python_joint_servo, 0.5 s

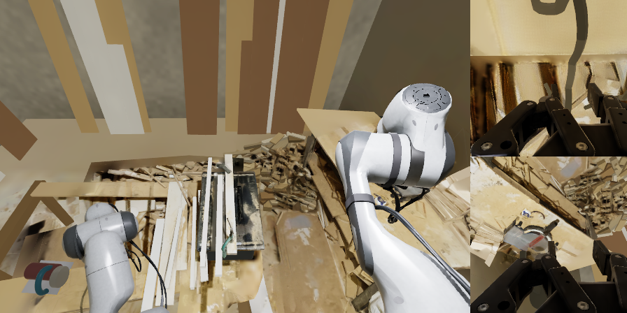R joints -27 -36 16 -110 -2 102 24, 435 -370 636, 41 -28 -87, 57 82 0, 45. L joints 28 69 11 -94 -30 160 49, 454 700 -218, 0 0 -100, -23 97 1, 37. Camera -73 36 1136, 70 1 -71, 5 -100 3
right.servo_j([-0.467, -0.630, 0.283, -1.916, -0.039, 1.783, 0.426])
right.gripper.move(0.045)
left.servo_j([0.483, 1.198, 0.189, -1.646, -0.532, 2.788, 0.849])
left.gripper.move(0.037)

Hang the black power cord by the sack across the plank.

left.servo_j([0.422, 0.884, 0.258, -1.899, -0.489, 2.711, 0.834])
left.gripper.move(0.036)
